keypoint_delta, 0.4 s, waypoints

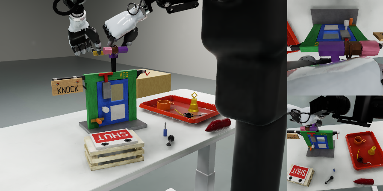R -100 88 979, -18 96 22, -85 -4 -53, 11, tips -29 109 192, -38 154 214, -42 112 160, -63 117 152, -84 123 145. L -165 96 976, 65 74 14, -50 28 82, 14, tips 23 123 188, 24 175 198, 32 129 148, 54 134 141, 75 138 136. Camera 391, 0 25 97, 100 0 0

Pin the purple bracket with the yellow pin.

R500500500491499494509500506t500500500 L506499504506497489492505513t500499500i500500500
